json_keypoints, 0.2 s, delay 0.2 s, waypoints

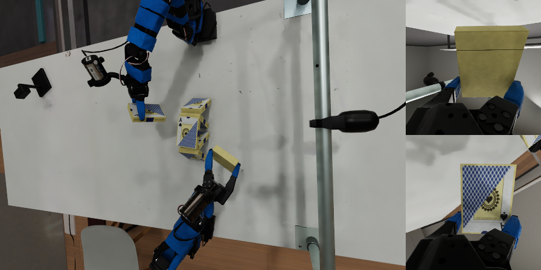R 125 -64 172, 42 75 -51, -63 64 44, 63. L -139 69 172, -51 -81 -30, 85 -53 0, 63. Camera -251 -32 645, 36 7 -93, -93 -1 -36
{"right": {"points": [75.5, -154.8, 233.3, 151.7, -91.0, 154.2, 99.2, -37.6, 190.6]}, "left": {"points": [-78.6, 166.4, 207.4, -104.0, 47.2, 171.8, -174.6, 91.4, 171.6]}}

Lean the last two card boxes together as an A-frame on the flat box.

{"right": {"points": [67.6, -164.6, 258.4, 134.7, -78.1, 205.2, 98.0, -58.0, 208.1]}, "left": {"points": [-54.5, 180.5, 227.2, -90.6, 66.1, 205.5, -128.2, 85.9, 205.4]}}
